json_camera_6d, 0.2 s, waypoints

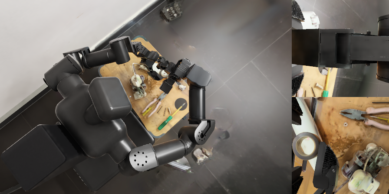R 112 -136 1316, -22 -2 98, -81 -55 -19, 72. L 108 -135 1339, 67 51 54, -54 83 -11, 56. Camera 1460, 0 -12 -99
{"right": {"position": [0.112, -0.136, 1.316], "rotation": [-0.545, 0.832, -0.103, -0.810, -0.554, -0.191], "gripper": 0.072}, "left": {"position": [0.108, -0.135, 1.339], "rotation": [0.508, 0.221, -0.832, -0.542, 0.833, -0.110], "gripper": 0.056}}

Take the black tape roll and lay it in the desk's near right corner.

{"right": {"position": [0.109, -0.136, 1.323], "rotation": [-0.543, 0.833, -0.106, -0.811, -0.553, -0.192], "gripper": 0.072}, "left": {"position": [0.108, -0.135, 1.339], "rotation": [0.508, 0.221, -0.832, -0.543, 0.833, -0.110], "gripper": 0.040}}
